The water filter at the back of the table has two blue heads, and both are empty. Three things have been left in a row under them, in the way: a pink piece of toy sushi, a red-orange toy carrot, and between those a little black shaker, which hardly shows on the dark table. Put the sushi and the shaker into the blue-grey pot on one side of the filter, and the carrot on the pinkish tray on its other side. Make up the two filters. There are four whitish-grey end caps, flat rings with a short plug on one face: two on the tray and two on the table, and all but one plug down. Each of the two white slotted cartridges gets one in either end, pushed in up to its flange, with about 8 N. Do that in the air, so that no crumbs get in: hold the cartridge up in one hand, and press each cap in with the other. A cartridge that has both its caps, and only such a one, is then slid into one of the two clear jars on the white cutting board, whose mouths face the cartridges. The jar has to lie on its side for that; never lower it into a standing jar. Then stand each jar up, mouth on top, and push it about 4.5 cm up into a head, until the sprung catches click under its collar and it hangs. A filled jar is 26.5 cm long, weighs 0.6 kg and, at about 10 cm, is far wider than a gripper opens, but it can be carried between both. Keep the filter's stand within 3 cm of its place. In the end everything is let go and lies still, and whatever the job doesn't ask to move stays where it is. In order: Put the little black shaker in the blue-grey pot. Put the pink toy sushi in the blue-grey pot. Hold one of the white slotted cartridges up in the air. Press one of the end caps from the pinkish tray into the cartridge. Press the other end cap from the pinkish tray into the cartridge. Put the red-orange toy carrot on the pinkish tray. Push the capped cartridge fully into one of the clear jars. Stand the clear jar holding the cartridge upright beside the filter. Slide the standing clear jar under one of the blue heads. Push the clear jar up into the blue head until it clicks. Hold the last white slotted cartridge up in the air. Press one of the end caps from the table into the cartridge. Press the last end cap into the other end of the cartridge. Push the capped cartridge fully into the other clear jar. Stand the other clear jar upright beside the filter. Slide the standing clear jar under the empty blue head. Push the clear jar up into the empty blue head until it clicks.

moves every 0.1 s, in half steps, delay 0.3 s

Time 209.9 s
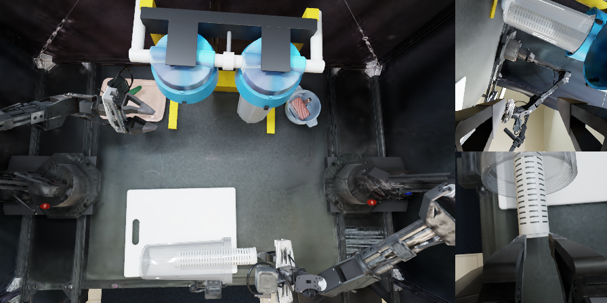C581 R530687196444583500501501600026 L456663295599502484492590458060

R520568501526472531500 L483494529458500507500
R508572504529474528500 L482492530458502507500
R481556504525482529500 L482494530458502507500
R461540503519488528500 L482492530458500507500
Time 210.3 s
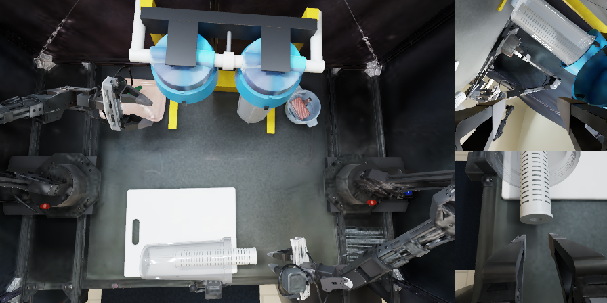C581 R537693195428569498491493599026 L453662299599501483488575435060

R443526505512494528500 L480494531458500507500
R434518506509496528500 L481494532458500507500
R425512508506500530500 L484500537458500507500
R423508504504500531500 L488504542457502508500
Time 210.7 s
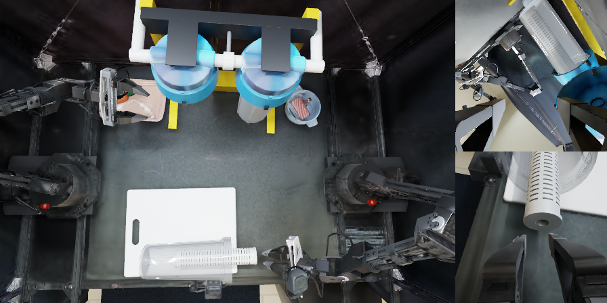C581 R532699194417555497485483597026 L450661304598501482484554418060

R429508503504500527500 L493510551457502508500
R435508504503500522500 L498516557458502507500
R443510502503500515500 L501522562460502508500
R449510503503502512500 L503524564460502508500
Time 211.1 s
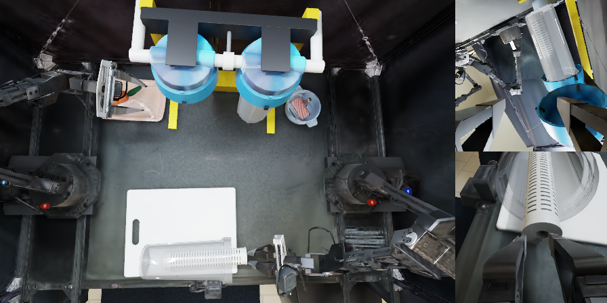C581 R519699194408540497488480597026 L448661311598501481481529406060

R458510502502502511500 L503516551470502506500
R465510502501502509500 L502510538481500504500
R478510503 L500502522491500501500
R490510507 L500500510
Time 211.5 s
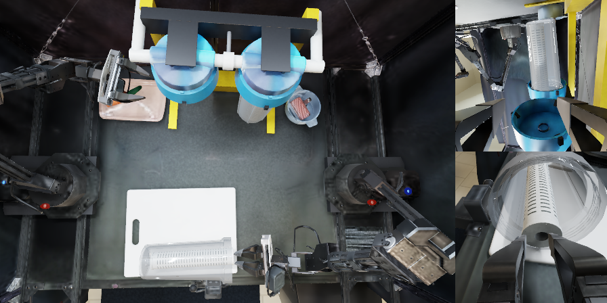C581 R510699194405532497490478597026 L449666320598501479479505402060

R506506508 L499498506
R517502508502502503500 L498496504
R537494508506500505500 L498496504
R553484507510498508500 L498496504
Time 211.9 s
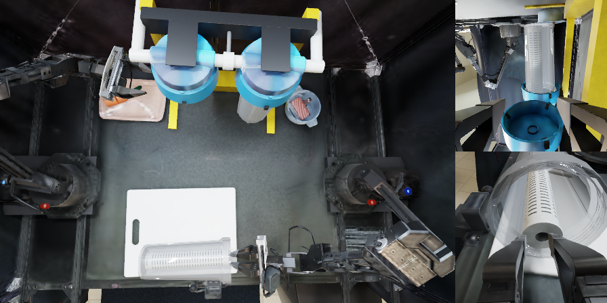C581 R508699193405530497490478597026 L449667322598500479479501402060

R542478501522494511520 L498496504
R523480501534490511520
R509482506540490509512
R506480505542490508500
